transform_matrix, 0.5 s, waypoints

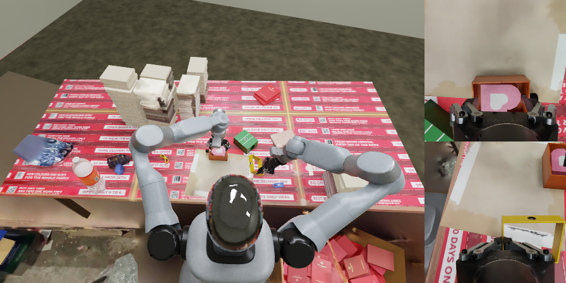R 415 -169 61, 1 48 -88, 100 5 4, 3. L 549 40 75, 12 -1 -99, 9 100 0, 80. Camera -154 36 1192, 56 3 -83, 3 -100 -2
right matrix: -0.062 0.998 0.008 0.415 0.878 0.050 0.476 -0.169 0.475 0.036 -0.879 0.061; gripper: 0.003
left matrix: -0.989 0.086 0.120 0.549 0.085 0.996 -0.011 0.040 -0.120 0.000 -0.993 0.075; gripper: 0.080

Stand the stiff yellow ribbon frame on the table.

right matrix: -0.011 1.000 0.019 0.374 0.459 -0.012 0.888 -0.019 0.888 0.019 -0.459 0.069; gripper: 0.000
left matrix: -0.989 0.086 0.120 0.549 0.085 0.996 -0.011 0.040 -0.121 -0.001 -0.993 0.075
